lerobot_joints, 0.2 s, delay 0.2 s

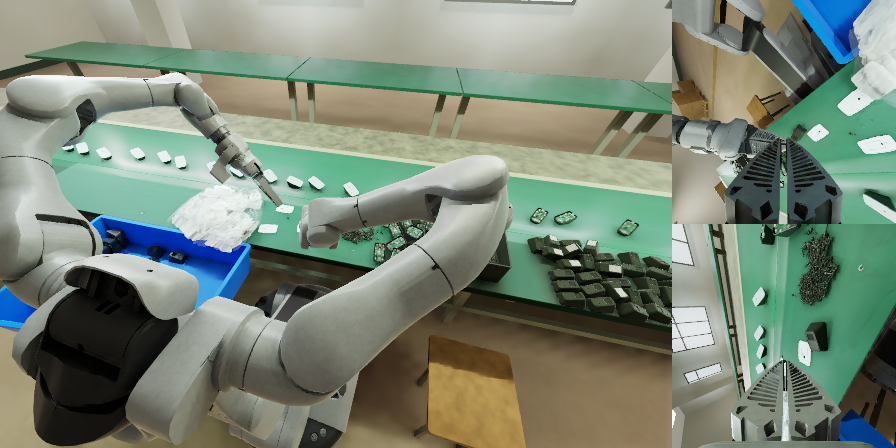R joints 34 -42 -129 -146 -118 52 31, 520 5 117, 70 39 -60, -60 -14 -79, 3. L joints -44 46 135 -83 72 -61 47, 486 102 189, -8 -64 -76, 56 60 -57, 8. Camera -82 -273 751, 67 21 -71, 30 -95 1
{"right_j1.pos": 34.3, "right_j2.pos": -41.8, "right_j3.pos": -129.3, "right_j4.pos": -146.3, "right_j5.pos": -118.2, "right_j6.pos": 51.7, "right_j7.pos": 31.3, "right_grip.pos": 2, "left_j1.pos": -44.0, "left_j2.pos": 45.6, "left_j3.pos": 134.7, "left_j4.pos": -83.5, "left_j5.pos": 72.0, "left_j6.pos": -60.6, "left_j7.pos": 46.7, "left_grip.pos": 7}

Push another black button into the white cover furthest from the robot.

{"right_j1.pos": 42.1, "right_j2.pos": -38.2, "right_j3.pos": -136.5, "right_j4.pos": -151.0, "right_j5.pos": -136.1, "right_j6.pos": 49.1, "right_j7.pos": 21.9, "right_grip.pos": 0, "left_j1.pos": -44.0, "left_j2.pos": 45.6, "left_j3.pos": 134.7, "left_j4.pos": -83.5, "left_j5.pos": 72.0, "left_j6.pos": -60.6, "left_j7.pos": 46.7, "left_grip.pos": 7}
